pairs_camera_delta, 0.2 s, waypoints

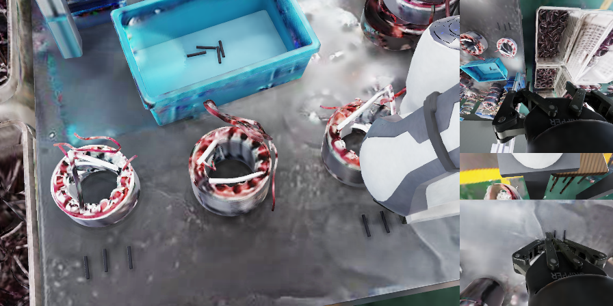R 255 88 866, 7 61 79, -98 17 -5, 3. L -410 -10 537, -9 0 100, -97 22 -9, 88. Camera 856, -3 -45 -89

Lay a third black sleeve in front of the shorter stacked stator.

R: position x=+1 y=-8 z=+12 rotation rx=-0.4 ry=+0.3 rz=-1.1 grip=-3
